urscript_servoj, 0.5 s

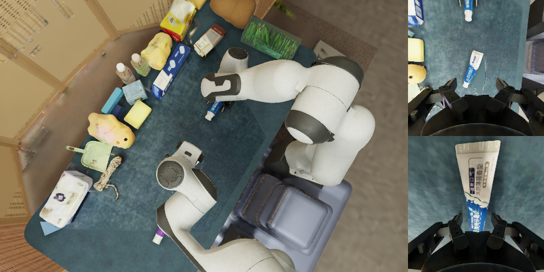R joints 9 16 -14 -144 51 146 -6, 432 -252 24, 0 37 -93, -100 -1 0, 62. L joints -10 -17 -14 -146 -13 132 30, 395 54 228, 1 -11 -99, -100 1 -1, 85. Camera 315 61 1283, 7 -13 -99, -86 -51 0
servoj([0.1543, 0.2858, -0.2459, -2.5052, 0.8970, 2.5558, -0.1122]) # right
rq_move(69) # right
servoj([-0.1698, -0.2903, -0.2529, -2.5467, -0.2198, 2.3051, 0.5219]) # left
rq_move(0) # left

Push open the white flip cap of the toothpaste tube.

servoj([0.1474, 0.2888, -0.2419, -2.5032, 0.8970, 2.5558, -0.1147]) # right
rq_move(189) # right
